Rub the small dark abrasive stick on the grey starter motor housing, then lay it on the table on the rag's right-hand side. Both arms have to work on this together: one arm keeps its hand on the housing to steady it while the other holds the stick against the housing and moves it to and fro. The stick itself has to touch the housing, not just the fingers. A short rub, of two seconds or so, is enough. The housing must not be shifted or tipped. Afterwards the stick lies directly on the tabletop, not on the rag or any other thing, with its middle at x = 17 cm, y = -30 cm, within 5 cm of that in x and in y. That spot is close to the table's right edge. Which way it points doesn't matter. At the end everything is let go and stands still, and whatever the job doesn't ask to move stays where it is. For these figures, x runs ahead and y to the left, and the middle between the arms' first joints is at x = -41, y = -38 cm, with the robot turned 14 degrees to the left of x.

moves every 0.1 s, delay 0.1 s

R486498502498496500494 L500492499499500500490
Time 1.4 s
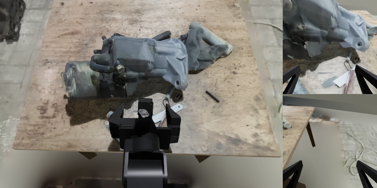C564 R617619298499539592600499501099e628614178 L500621301499540592600502500099e489614181

R471496503496492500494 L500484499498500500490
R461492505496490500487 L500473500500500500477
R457487508498489500490 L499467503501500500483
R455485508498488500500 L498466504501500500492
R469490505498492500500 L498474503
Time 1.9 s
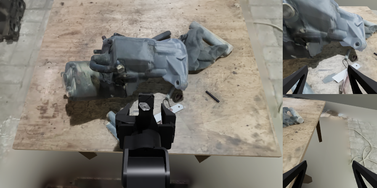C564 R604619299488547587599499514083e627615183 L501616300499547588600502500071e489614183

R470489506499493500491 L497475503502500500484
R464492506497491500491 L496476503499500500484
R455489508498489500495 L495468506501500500491
R469491506499492500500 L495472506
R470496505497492500490 L494476505502500501483
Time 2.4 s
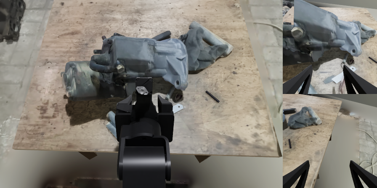C564 R589615302477551583596499528074e624615192 L500608301499550586600501500055e489614189

R466499505495491499490 L494478505499500501483
R456494509496489499500 L493470509501499501491
R467493507498492500500 L495474508
R469496507498492500491 L495478508501500501483
R465501506495490498491 L493480508498500500483
